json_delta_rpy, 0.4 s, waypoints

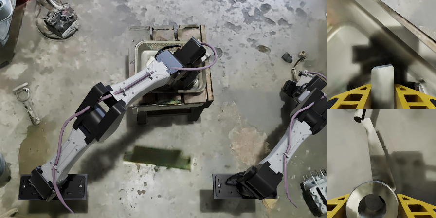R 451 -674 -287, 55 -19 -81, -38 -92 -4, 42. L 400 -134 23, 31 -36 -88, -75 -66 1, 19. Camera 1 5 976, 26 -5 -96, 0 -100 5

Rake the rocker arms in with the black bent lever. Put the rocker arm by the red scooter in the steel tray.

{"right": {"position": {"x": 9.1, "y": -6.9, "z": -25.9}, "rotation": {"roll": -2.4, "pitch": 2.6, "yaw": 0.6}, "grip": 0.00}, "left": {"position": {"x": 3.7, "y": 10.0, "z": -12.1}, "rotation": {"roll": 0.5, "pitch": 0.8, "yaw": 1.0}, "grip": 0.37}}
